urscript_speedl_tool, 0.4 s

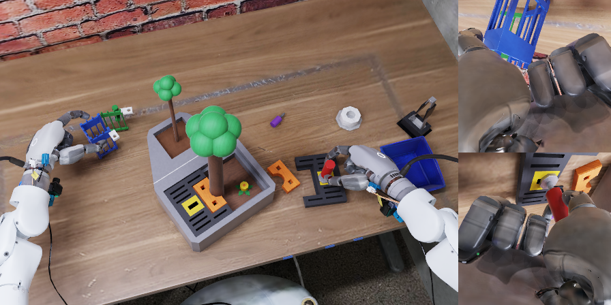R 229 1051 487, -60 80 5, -23 -11 -97, 18, tips -54 -152 228, -54 -181 230, -26 -148 133, -5 -150 127, 11 -158 120. L -324 1027 576, 54 74 40, -58 -1 81, 73, tips -83 127 218, -83 213 217, -34 149 119, -15 153 120, 4 157 115. Camera 1112, 0 89 46, 100 0 0

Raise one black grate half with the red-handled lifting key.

speedl(in_tool([0.003, -0.001, -0.004, -0.50, 0.09, -0.71]), a=5) # right
rq_move(255) # right
set_thumb([0.000, 0.000, 0.000]) # right
set_index([0.000, 0.000, 0.000]) # right
set_middle([0.000, 0.000, 0.000]) # right
set_ring([0.000, 0.000, 0.000]) # right
set_little([0.000, 0.000, 0.000]) # right
speedl(in_tool([0.000, 0.000, 0.000, 0.00, 0.00, 0.00]), a=5) # left
rq_move(53) # left
set_thumb([0.000, 0.000, 0.000]) # left
set_index([0.000, 0.000, 0.000]) # left
set_middle([0.000, 0.000, 0.000]) # left
set_ring([0.000, 0.000, 0.000]) # left
set_little([0.000, 0.000, 0.000]) # left
